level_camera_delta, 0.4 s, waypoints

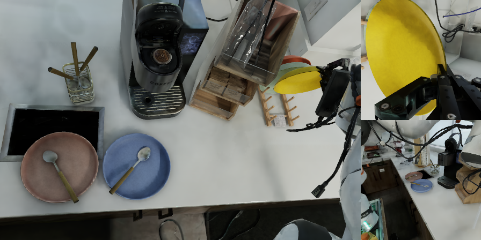R 613 590 482, -6 58 81, -8 -81 58, 3. Camera 864, 23 89 39, 97 -25 0

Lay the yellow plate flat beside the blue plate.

R498490435487507514497
